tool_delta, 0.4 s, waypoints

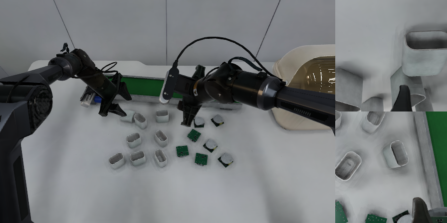R 44 495 394, -31 83 46, 26 -39 88, 37. L -151 608 457, 47 88 -3, 19 -6 98, 61. Camera 677, 0 82 58, 100 0 0

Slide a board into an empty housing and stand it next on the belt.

R499500501501500501463 L513491536504496503501
